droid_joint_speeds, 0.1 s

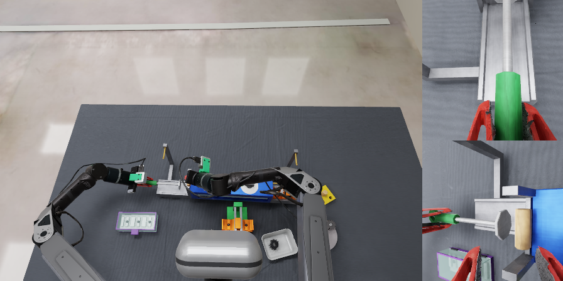R joints 36 169 -71 143 66 -65, 460 100 209, 40 49 -78, -5 -84 -55, 39. L joints -25 125 -98 -38 55 90, 482 291 121, 6 -71 -70, -98 8 -16, 18. Camera 62 -3 1261, 48 2 -88, -1 -100 -2

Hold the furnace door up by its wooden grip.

[0.03, -0.01, 0.03, 0.01, 0.01, 0.02, 0.56, 0.00, 0.00, 0.00, 0.00, 0.00, 0.00, 1.00]
